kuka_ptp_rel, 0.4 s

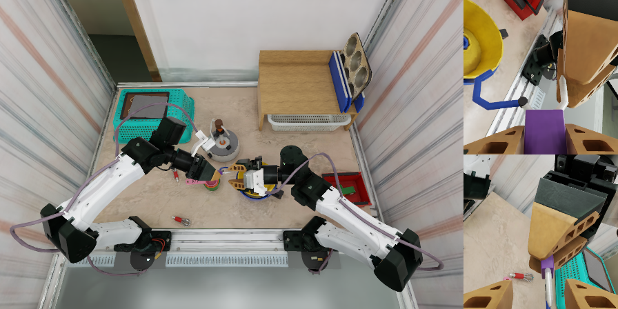R joints 43 49 35 2 -43 -49, 141 -21 274, 7 99 -15, 77 5 64, 30. L joints -37 69 66 -49 53 -11, 146 28 266, -19 -86 -48, -60 -28 75, 21. Camera -168 -28 960, 48 1 -88, 0 -100 -1

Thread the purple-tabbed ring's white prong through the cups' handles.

R: GRIP(29.6)
L: PTP_REL {A1 0.35, A2 0.24, A3 0.12, A4 -0.34, A5 0.23, A6 0.51}
L: GRIP(0.0)
